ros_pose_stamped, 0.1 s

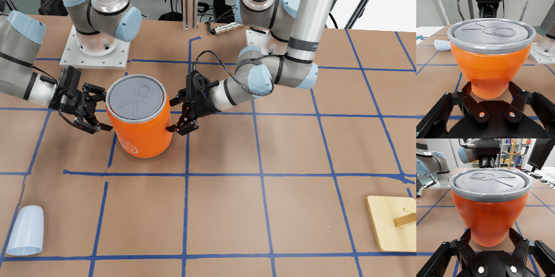R 415 -219 119, 0 82 -58, 100 0 1, 89. L 415 -64 118, 0 -82 -57, -100 -1 0, 89. Camera 870 7 807, -49 7 -87, 2 100 6
right_pose: {position: {x: 0.4150, y: -0.2191, z: 0.1192}, orientation: {x: -0.626, y: -0.629, z: -0.327, w: 0.324}}
right_gripper: {position: 0.0886}
left_pose: {position: {x: 0.4147, y: -0.0639, z: 0.1180}, orientation: {x: 0.629, y: -0.625, z: 0.326, w: 0.326}}
left_gripper: {position: 0.0886}

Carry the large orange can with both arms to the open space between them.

right_pose: {position: {x: 0.4135, y: -0.2167, z: 0.1577}, orientation: {x: -0.625, y: -0.628, z: -0.327, w: 0.328}}
right_gripper: {position: 0.0882}
left_pose: {position: {x: 0.4135, y: -0.0634, z: 0.1588}, orientation: {x: 0.627, y: -0.626, z: 0.328, w: 0.326}}
left_gripper: {position: 0.0885}
